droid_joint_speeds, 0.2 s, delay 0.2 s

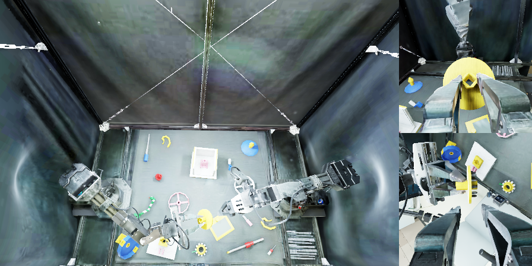R joints 16 -16 1 -3 60 91, -116 -66 378, -15 69 -71, 23 -67 -70, 25. L joints -38 -2 27 -73 -59 63, -138 9 323, 26 -97 1, -96 -26 -6, 17. Camera -230 48 1236, 46 -3 -89, 0 -100 3

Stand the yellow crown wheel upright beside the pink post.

[0.00, 0.00, 0.00, 0.00, 0.00, 0.00, 0.60, -0.01, 0.00, -0.01, -0.01, 0.00, 0.01, 0.95]
